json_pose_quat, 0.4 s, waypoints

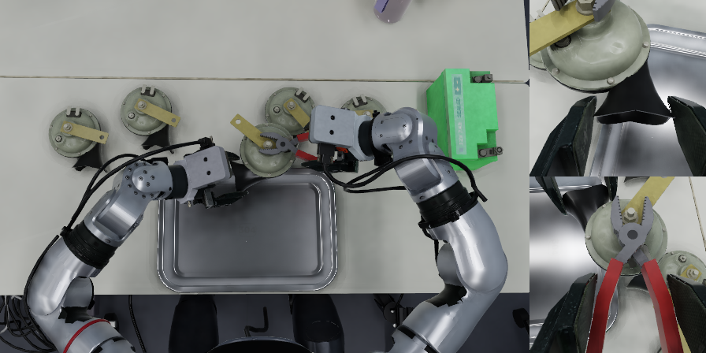R 333 -77 153, 8 71 -70, 99 -11 0, 51. L 298 32 105, 17 -79 -59, -98 -21 1, 54. Camera 150 0 915, 18 -1 -98, -2 -100 1
{"right": {"position": [0.333, -0.077, 0.153], "rotation": [0.259, -0.687, -0.613, -0.292], "gripper": 0.051}, "left": {"position": [0.298, 0.032, 0.105], "rotation": [0.287, 0.697, -0.557, 0.349], "gripper": 0.054}}

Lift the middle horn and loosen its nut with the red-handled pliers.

{"right": {"position": [0.326, -0.083, 0.168], "rotation": [0.247, -0.712, -0.586, -0.300], "gripper": 0.048}, "left": {"rotation": [0.286, 0.697, -0.557, 0.350], "gripper": 0.013}}
